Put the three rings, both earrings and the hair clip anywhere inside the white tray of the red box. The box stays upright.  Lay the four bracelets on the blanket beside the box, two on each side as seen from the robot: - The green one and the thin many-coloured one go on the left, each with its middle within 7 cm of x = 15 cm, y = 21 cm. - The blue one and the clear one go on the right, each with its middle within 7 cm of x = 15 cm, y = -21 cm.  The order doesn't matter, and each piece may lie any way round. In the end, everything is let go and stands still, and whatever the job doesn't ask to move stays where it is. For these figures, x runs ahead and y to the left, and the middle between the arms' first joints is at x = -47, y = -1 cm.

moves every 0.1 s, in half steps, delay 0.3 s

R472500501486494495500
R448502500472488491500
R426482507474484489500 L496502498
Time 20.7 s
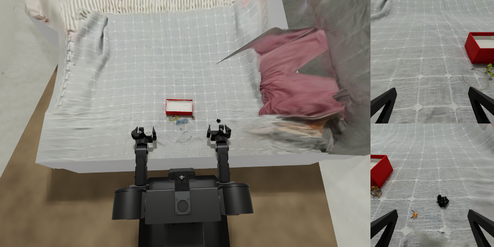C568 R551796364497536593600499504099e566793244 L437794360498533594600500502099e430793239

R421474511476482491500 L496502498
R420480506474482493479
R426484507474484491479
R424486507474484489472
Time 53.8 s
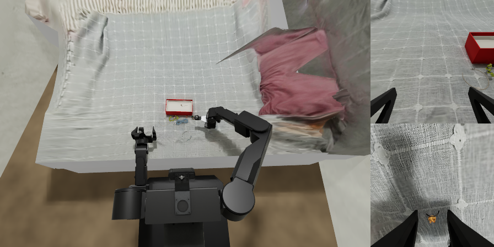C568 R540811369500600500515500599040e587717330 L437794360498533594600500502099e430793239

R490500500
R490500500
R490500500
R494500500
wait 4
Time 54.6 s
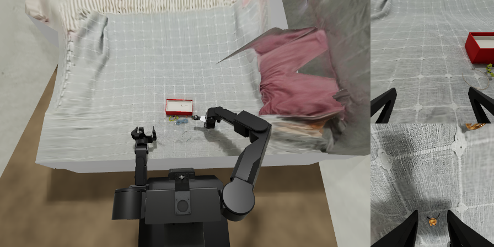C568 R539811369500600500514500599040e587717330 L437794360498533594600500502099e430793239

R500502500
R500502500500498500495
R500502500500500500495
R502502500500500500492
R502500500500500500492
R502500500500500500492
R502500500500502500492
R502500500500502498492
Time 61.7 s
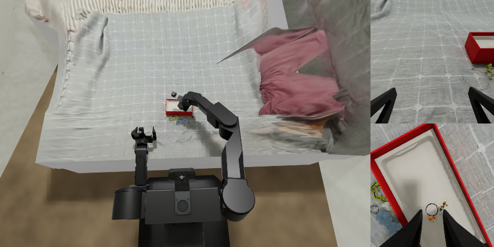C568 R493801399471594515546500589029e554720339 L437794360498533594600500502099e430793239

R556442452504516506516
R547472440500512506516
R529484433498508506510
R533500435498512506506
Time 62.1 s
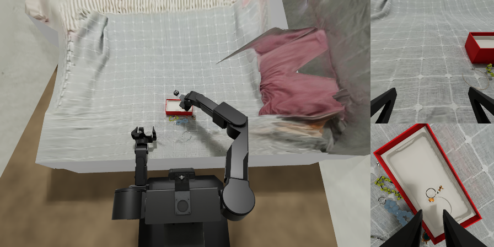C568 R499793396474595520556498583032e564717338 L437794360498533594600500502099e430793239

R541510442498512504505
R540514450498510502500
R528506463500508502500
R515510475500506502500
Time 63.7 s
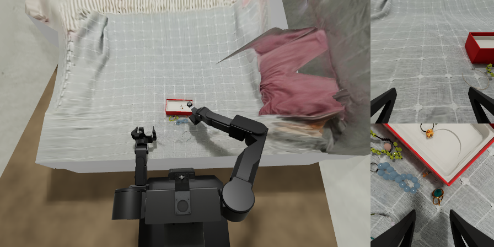C568 R515801378477594524573501568048e586724329 L437794360498533594600500502099e430793239

R508494502
R508496502
R508494502
R508496500
R508496502
R508494500
R508494500
R508494502
R508496502
R504500510
R497506518
R493510524
R487512525
R489520516
R500526510
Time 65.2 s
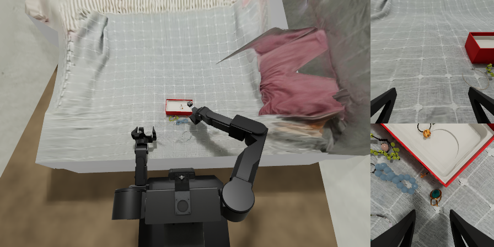C568 R515802379477594524574500568048e586724329 L437794360498533594600500502099e430793239

R506528504
R504518504
R500512506
R498512506
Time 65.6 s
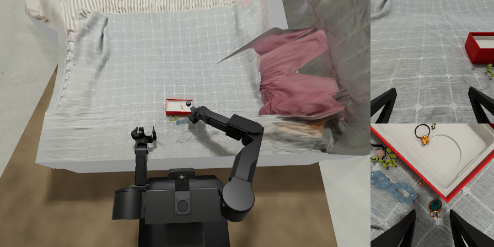C568 R513805381476594525574501568048e582726330 L437794360498533594600500502099e430793239

R502518506
R502520504
R502518506
R502510506
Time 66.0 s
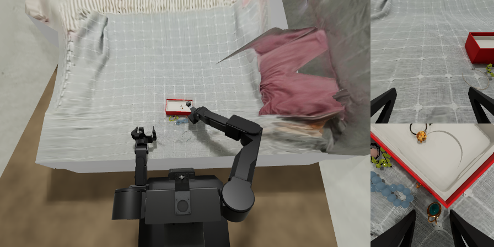C568 R513808382476594525574501567048e581728330 L437794360498533594600500502099e430793239

R502506504
R502502502
hold
hold
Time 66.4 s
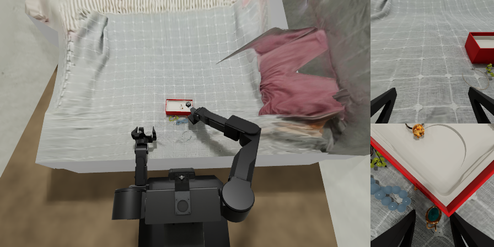C568 R513810382476594525574501567048e580729330 L437794360498533594600500502099e430793239

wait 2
R502502502502500498495
R500502502500500498495
R498500500500500500492
R498498500500500500492
R500500500500500500492
R500498500500500500492
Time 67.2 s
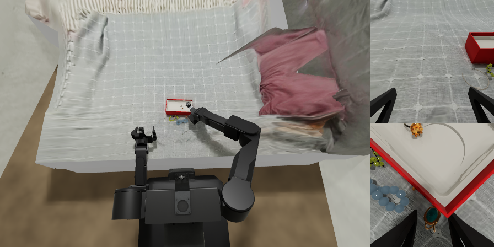C568 R513811383477594525574500567042e580729330 L437794360498533594600500502099e430793239

R500498500500500500492
R500498500500500500492
R500498500500500500492
R500498500500500500492
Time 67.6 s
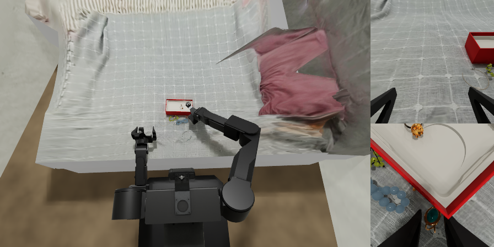C568 R513811383477594525574500568029e580729331 L437794360498533594600500502099e430793239

R500498500500500500492
R500498500500500500492
R500498500500500500495
R500498500500500500495
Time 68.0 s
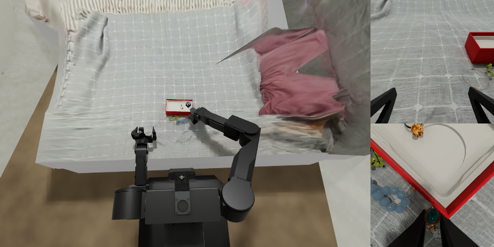C568 R513811383477594525574500568019e580729331 L437794360498533594600500502099e430793239

R500498500500500502506
hold
hold
hold
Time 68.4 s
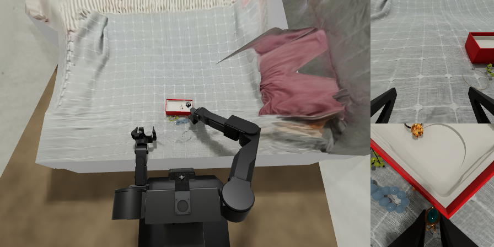C568 R513811383477594525574500568019e580729330 L437794360498533594600500502099e430793239

R504476496
R504452492
R500420496500496498500
R502398508498496496500
R493386518498496498500
R491384518498496498500
R478418539498496496500
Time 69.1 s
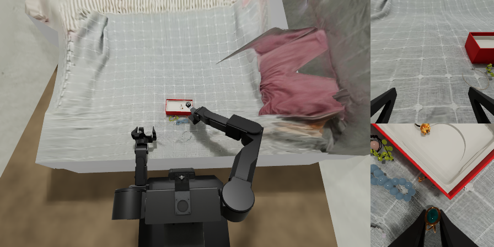C568 R514804380480595522573499569019e582725331 L437794360498533594600500502099e430793239

R463450560498494498500
R467480557
R470502555498502498500
R477518557496502496500
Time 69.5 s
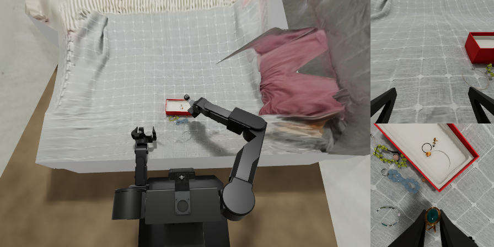C568 R512788384483597518570499572019e581715333 L437794360498533594600500502099e430793239

R477524561496504494500
R480530541
R497536526496504496500
R505540516496502496500
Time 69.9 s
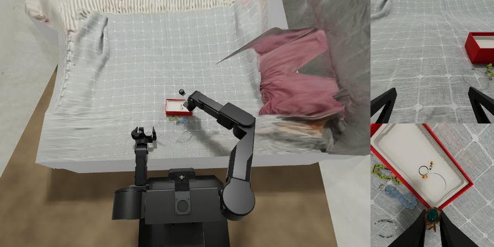C568 R505789393484598515567499574019e569715337 L437794360498533594600500502099e430793239

R503536512
R494526510498500498500
R496516504
R500514504
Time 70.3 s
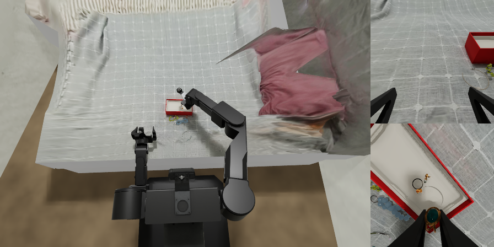C568 R503795398486598513567499574019e559717339 L437794360498533594600500502099e430793239

R502516500
R500522500
R498522496
R498516498
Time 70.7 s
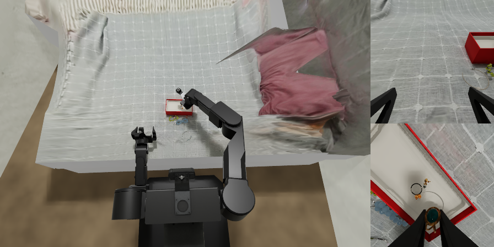C568 R502797399487598513567500574019e556719339 L437794360498533594600500502099e430793239

R500514500
R500510500500500498514
R498508498498500498511
R498506498498500500507
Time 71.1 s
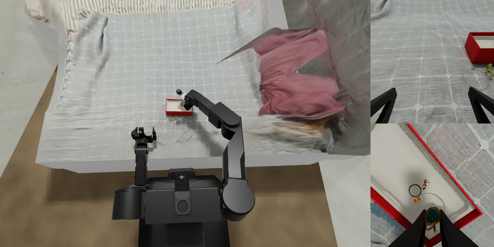C568 R502800399487598512568500574019e555720339 L437794360498533594600500502099e430793239

R498504500
R498504500
R498504498
R498504498
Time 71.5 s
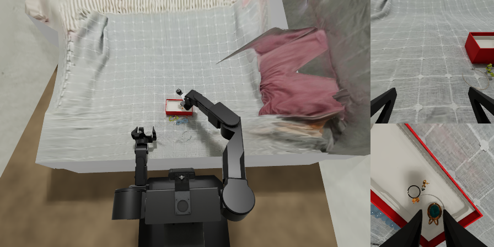C568 R502800399487598512567500574029e555720339 L437794360498533594600500502099e430793239

R496504498
R496504498
R496504498
R496504498
R496504498
R496504498
R496504498
R496504498
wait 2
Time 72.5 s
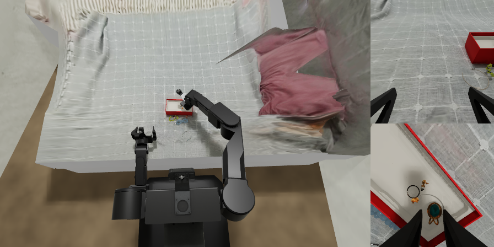C568 R502801399487598512567500574029e555720339 L437794360498533594600500502099e430793239

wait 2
R500458500
R500418500
R520412495506488504500
R554428494510482508500
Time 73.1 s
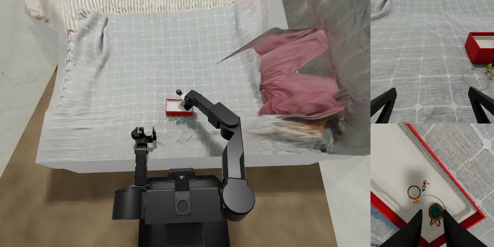C568 R503801398488599511568500573029e555720339 L437794360498533594600500502099e430793239

R567468487504486506500
R567490479502484504510
R557492474504478506510
R563494471504478506506
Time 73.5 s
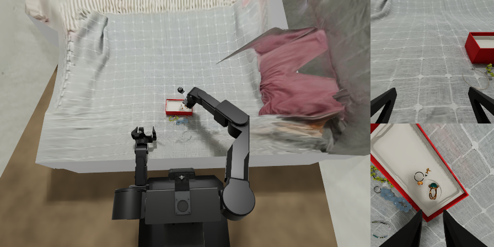C568 R508790396485598511563501578029e565714338 L437794360498533594600500502099e430793239

R583498476504482504514
R583502474504482502514
R575506471504482502508
R573510469504480504507
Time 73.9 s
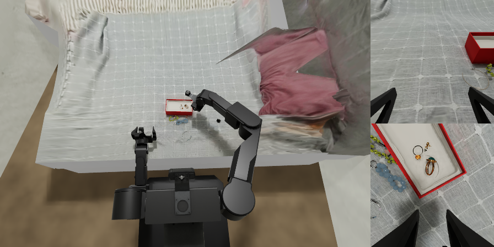C568 R518790392478597510551502586041e578713334 L437794360498533594600500502099e430793239

R578514467502480504507
R581516468500482502505
R580520467502482502500
R573520471502484502500
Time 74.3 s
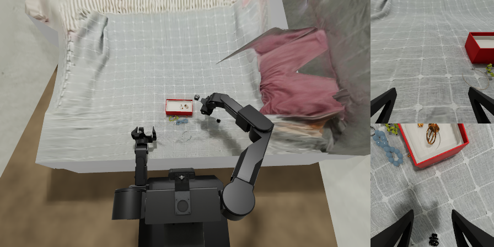C568 R532791387473596510538501593055e589712329 L437794360498533594600500502099e430793239

R569520473500488502500
R555518480500492500500
R549518486500494500500
R542518490500494500500
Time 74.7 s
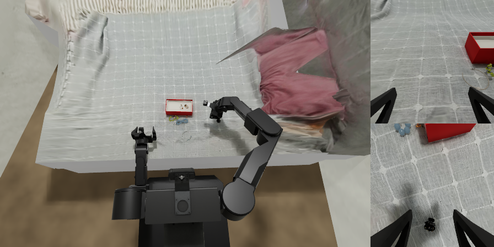C568 R544794382469595507524500597058e597712325 L437794360498533594600500502099e430793239

R540518492500496500500
R538516494
R534512493500500498500
R532512491500498498500
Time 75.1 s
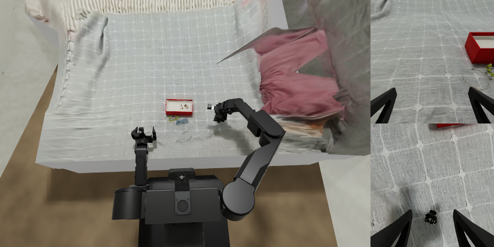C568 R549797379466594506517500599058e600713323 L437794360498533594600500502099e430793239

R530510493500498500500
R530510493500498500500
R530510495
R526506497
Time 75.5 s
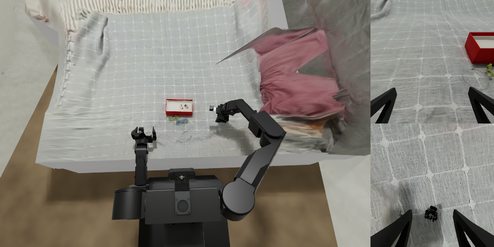C568 R552799378465594505514500599058e600713322 L437794360498533594600500502099e430793239

R522502497
R518500499
R518500499
R518500499
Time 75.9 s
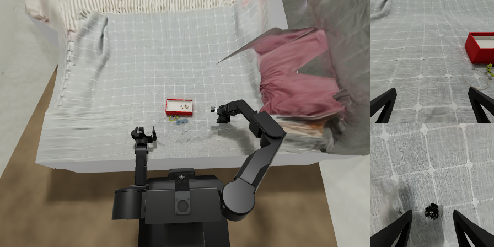C568 R554800378465594505512500599058e601714322 L437794360498533594600500502099e430793239

R518500499
R518500499
R518500499
R518500499
R514500499
R506500498
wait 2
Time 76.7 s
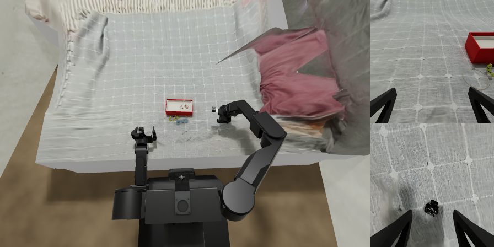C568 R555800377466594505513500599058e602714322 L437794360498533594600500502099e430793239

R494510498
R486520497
R486530497
R490530498
R488526501
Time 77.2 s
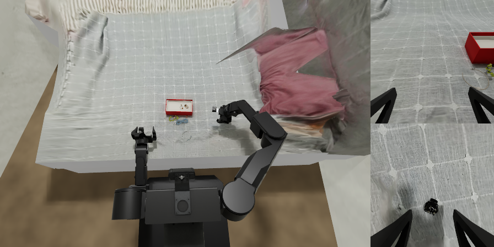C568 R556801377466594505514499599058e602714321 L437794360498533594600500502099e430793239

R486518501
R488516501
R488518499
R488520499
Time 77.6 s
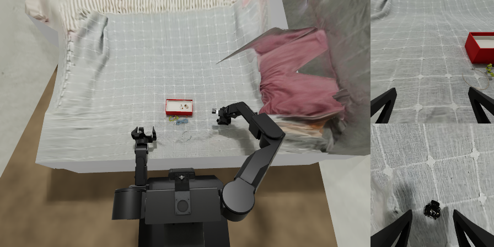C568 R556806377466594505514500599058e601716322 L437794360498533594600500502099e430793239

R488520499
R488518501
R488510501
R488506499
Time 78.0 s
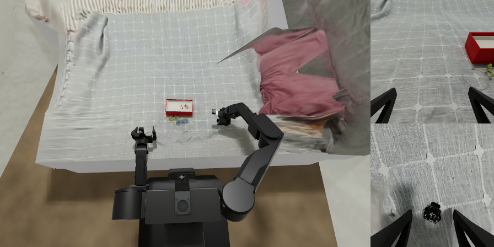C568 R556808377466594505514500599058e600718322 L437794360498533594600500502099e430793239

R486504499
R486504499
R486504499
R486504499
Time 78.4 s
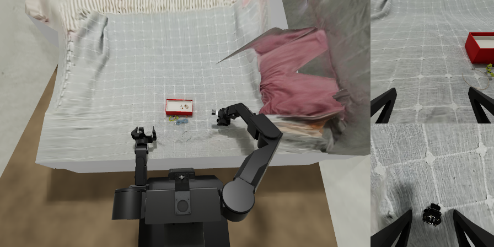C568 R556810377466594505514500599058e599719323 L437794360498533594600500502099e430793239

R486504499
R486504499
R488504499
R490502500
R496502500
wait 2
R498500500500500500495
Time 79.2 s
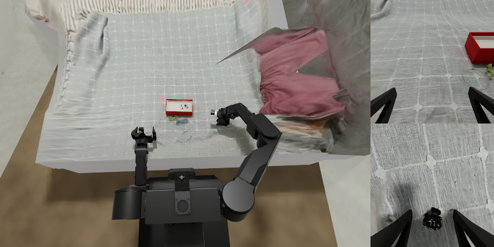C568 R555810377466594505513500599058e598719323 L437794360498533594600500502099e430793239

R498500500500498500495
R498500500500498500492
R498500500500500500492
R496500500500500500492
R496500500500500500492
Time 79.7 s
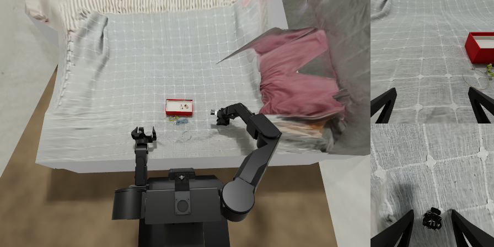C568 R555810377466594505513500599052e598719323 L437794360498533594600500502099e430793239

R494498500500500500492
R494498498500500500492
R494498498500498502492
R494498498500498502492
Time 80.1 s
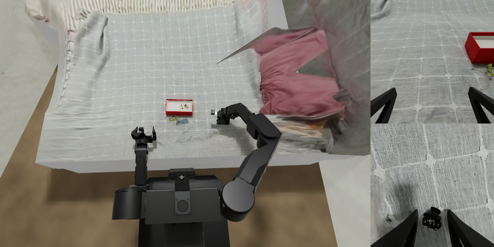C568 R555810377466594505513499599039e598719323 L437794360498533594600500502099e430793239

R494498498500500502492
R494498498500500500492
R496498498500498500492
R496500498500498500495
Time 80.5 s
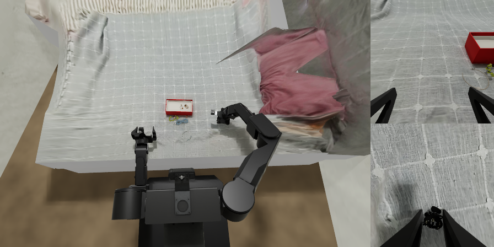C568 R555810377466594505514499599027e598719323 L437794360498533594600500502099e430793239

R494498498500500502495
R494498498500500502506
R496498498
R496500498
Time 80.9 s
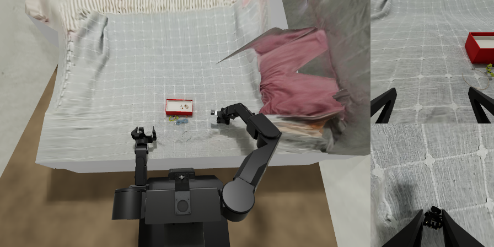C568 R555810378466594505514499599026e598719323 L437794360498533594600500502099e430793239

R496500498
R496498498
R496498498
R496500498
R496500498
R496500498
R496498498
R496500498
R496498498
R494498498
R496474496
R496450498
R461434512502506504500
R437422531506514506500
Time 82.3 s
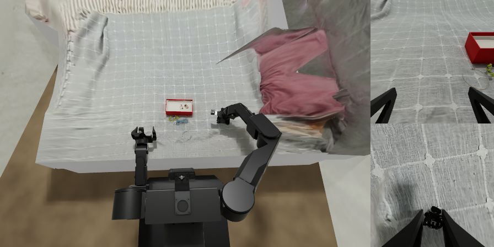C568 R555810377467594505514499599026e598719323 L437794360498533594600500502099e430793239

R417438528506512508500
R409450524506508510500
R405454526506508508500
R433460519506504508500
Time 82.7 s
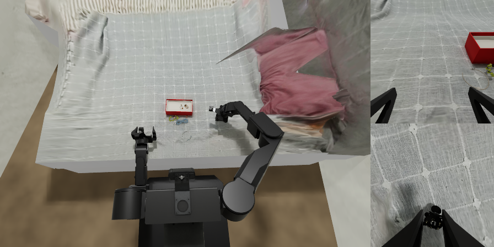C568 R551803379468594507523500597026e599716323 L437794360498533594600500502099e430793239

R435458519506502508500
R433460525506510506500
R409456528506510508500
R423460517504502508500
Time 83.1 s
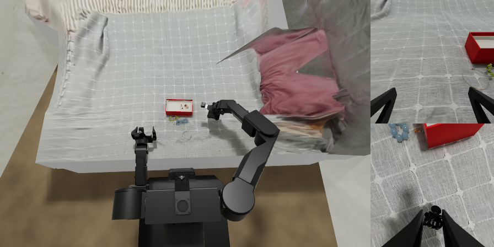C568 R538799383466593511530499596026e595716326 L437794360498533594600500502099e430793239

R431462519504504508500
R433462527506512508500
R417460528506510508500
R427466515504502508500
